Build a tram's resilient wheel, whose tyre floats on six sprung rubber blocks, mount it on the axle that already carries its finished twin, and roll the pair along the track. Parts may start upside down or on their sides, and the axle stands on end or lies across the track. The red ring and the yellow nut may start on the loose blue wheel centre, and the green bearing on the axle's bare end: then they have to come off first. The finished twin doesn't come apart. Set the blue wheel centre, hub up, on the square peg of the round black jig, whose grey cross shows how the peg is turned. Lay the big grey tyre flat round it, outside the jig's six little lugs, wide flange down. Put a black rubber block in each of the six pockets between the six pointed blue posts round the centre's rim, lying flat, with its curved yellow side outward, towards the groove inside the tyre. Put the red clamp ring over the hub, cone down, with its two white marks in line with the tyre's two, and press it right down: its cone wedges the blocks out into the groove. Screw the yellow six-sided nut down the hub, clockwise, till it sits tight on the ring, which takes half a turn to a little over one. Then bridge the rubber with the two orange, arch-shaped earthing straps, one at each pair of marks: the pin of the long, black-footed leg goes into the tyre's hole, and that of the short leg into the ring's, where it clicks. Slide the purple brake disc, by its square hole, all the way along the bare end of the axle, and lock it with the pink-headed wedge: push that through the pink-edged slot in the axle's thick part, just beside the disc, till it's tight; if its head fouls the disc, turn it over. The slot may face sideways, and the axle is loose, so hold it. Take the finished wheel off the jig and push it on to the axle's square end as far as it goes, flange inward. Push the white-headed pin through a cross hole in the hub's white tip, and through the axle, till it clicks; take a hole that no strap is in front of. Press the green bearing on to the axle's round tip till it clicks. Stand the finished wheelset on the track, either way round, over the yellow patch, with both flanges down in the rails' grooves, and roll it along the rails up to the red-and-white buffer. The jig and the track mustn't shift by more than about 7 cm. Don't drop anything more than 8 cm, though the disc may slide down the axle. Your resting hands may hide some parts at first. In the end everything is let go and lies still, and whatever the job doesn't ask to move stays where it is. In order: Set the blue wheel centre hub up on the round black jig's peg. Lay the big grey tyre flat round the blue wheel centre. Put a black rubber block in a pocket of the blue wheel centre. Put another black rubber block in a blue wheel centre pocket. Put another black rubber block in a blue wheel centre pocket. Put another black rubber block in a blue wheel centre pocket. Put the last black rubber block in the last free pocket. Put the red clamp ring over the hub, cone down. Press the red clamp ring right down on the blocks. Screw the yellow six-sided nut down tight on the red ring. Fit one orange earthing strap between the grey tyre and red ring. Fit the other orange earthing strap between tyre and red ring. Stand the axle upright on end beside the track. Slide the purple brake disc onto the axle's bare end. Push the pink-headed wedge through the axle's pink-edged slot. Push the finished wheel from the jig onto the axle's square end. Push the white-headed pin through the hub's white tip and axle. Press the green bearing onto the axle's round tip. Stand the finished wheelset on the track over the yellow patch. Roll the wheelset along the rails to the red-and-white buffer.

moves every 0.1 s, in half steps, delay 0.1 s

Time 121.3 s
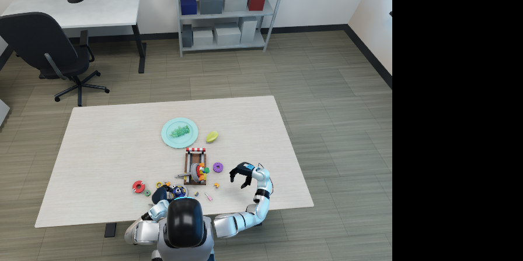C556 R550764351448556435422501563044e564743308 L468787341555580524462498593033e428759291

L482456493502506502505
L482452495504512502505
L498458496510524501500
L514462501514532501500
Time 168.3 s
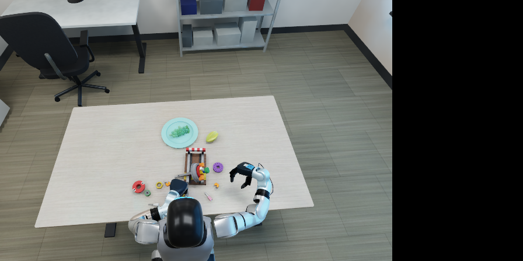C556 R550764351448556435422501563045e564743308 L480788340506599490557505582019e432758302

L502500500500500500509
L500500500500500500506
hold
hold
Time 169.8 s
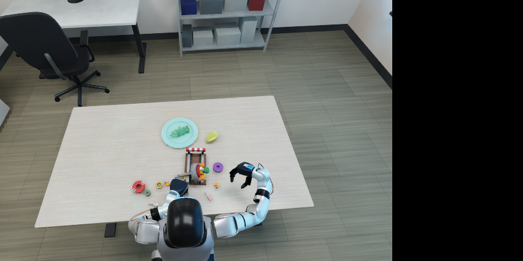C556 R550764351448556435422501563045e564743308 L480788340506599490558504582032e432758303

L498482500500500500506
L498464502500498500506
L498444504500496500506
L496438506502494498506
L470444508500486496540
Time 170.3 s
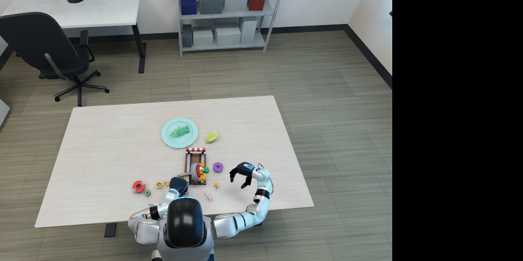C556 R550764351448556435422501563045e564743308 L479782340506599490557505582033e431757304

L447452515500480496540
L449462517502480494540
L445474517500482494537
L435482519500484494528
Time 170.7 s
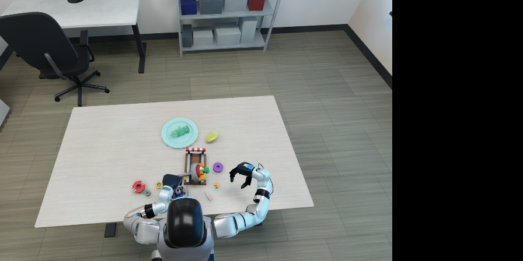C556 R550764351448556435422501563045e564743308 L472775342508599490548505587067e426753305

L423482524502484494519
L453484518502490494513
L451486519502490494509
L441490523502490496507
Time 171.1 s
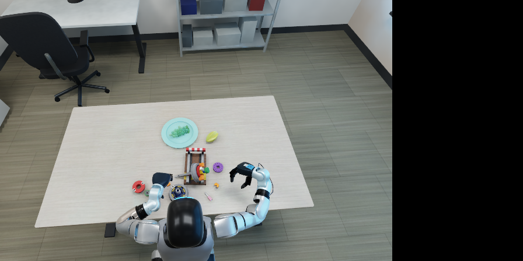C556 R550764351448556435422501563045e564743308 L460773345511599490541505591084e420750300

L421494526502486496506
L445492521502490496505
L443494521504490496505
L433498525504488496505
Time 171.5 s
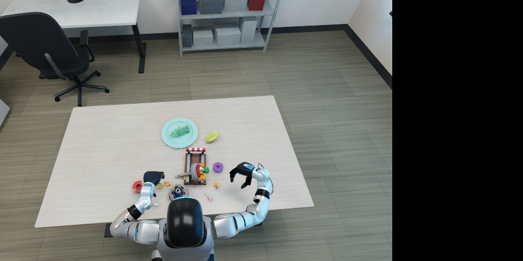C556 R550764351448556435422501563045e564743308 L450774347513599490535504594086e416747295

L417502526502484496500
L441496523502488496500
L439500521502488498500
L431504522504486498500
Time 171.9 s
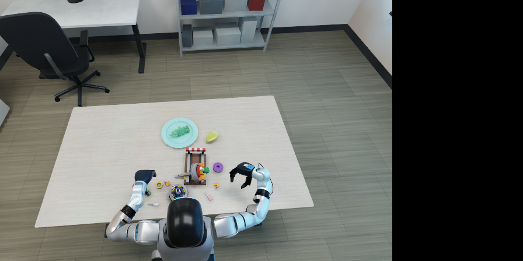C556 R550764351448556435422501563045e564743308 L439775350515598491529504596087e414744292

L415510526502482498500
L439502521504488498500
L439510519502484496500
L439516521504482496500
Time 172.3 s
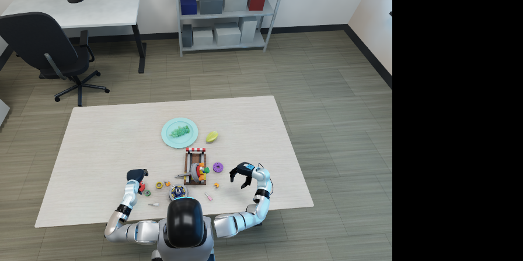C556 R550764351448556435422501563045e564743308 L429778353516598492522504597087e413743292

L435522521502480496500
L447516519504482496500
L463506512504488498500
L480510509504490498500
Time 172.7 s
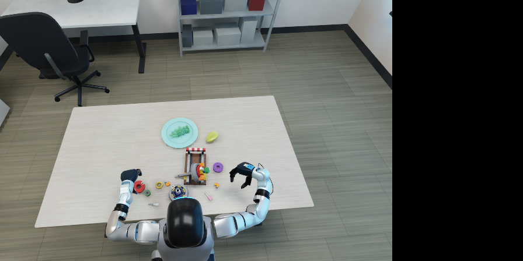C556 R550764351448556435422501563045e564743308 L420783355518598493513504599087e413744293

L488512509504492498500
L490516507502492498500
L492514506
L492512506
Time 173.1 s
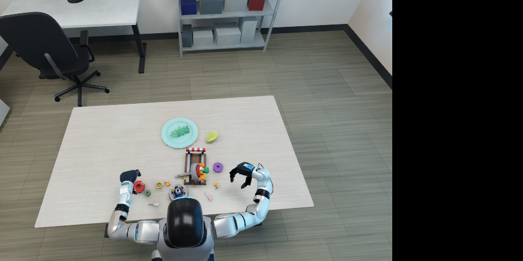C556 R550764351448556435422501563045e564743308 L419786355520598494510504599087e414745293

L492508506
L492508506504496500500
L492510506504494500500
L492506506
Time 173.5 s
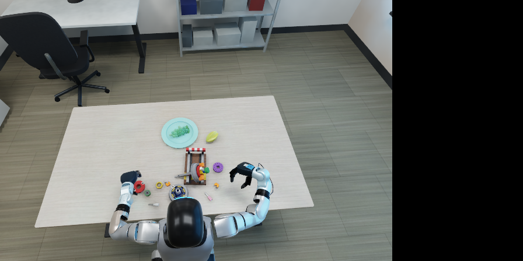C556 R550764351448556435422501563045e564743308 L419789356520598495509503600087e415747294

L492498506
L492494506
L494492506
L494492506
L494492506
L494492506
L494492506
L494494506
L496494504
